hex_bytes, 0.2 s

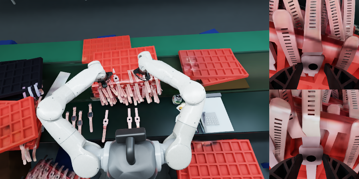R 45 878 682, -1 92 40, -96 11 -27, 33. L -236 907 638, -4 92 39, -93 11 -34, 33. Camera 1165, -2 86 52, 100 2 0

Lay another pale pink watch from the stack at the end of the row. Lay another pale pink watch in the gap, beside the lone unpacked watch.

7ED7F77908058097FFB5A7EE80979F8078077FAB4F
